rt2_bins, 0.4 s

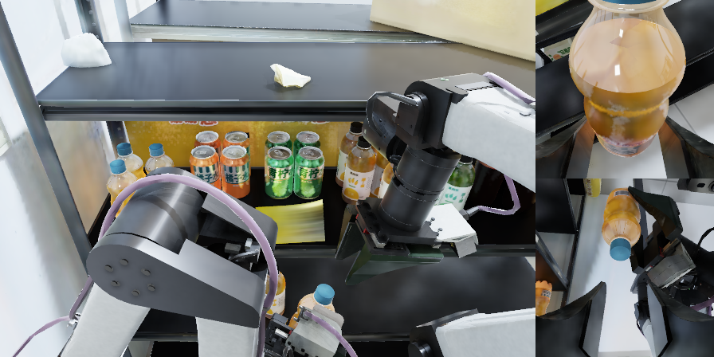R 116 -117 457, -5 20 -98, -99 -12 2, 42. L 109 -60 281, 91 -36 -21, -40 -89 -20, 61. Camera -243 1 862, 81 -1 -59, -1 -100 0

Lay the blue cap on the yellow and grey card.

0 128 128 128 128 128 128 132 128 128 128 128 128 128 195
